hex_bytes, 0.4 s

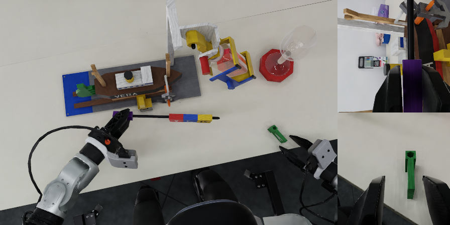R 306 795 76, -64 44 62, 72 8 69, 34. L -96 694 130, 57 28 77, 3 93 -37, 15. Camera 844, 0 98 19, 100 0 0

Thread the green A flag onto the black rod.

7778207EB7C679779B932800800800800800800FFF
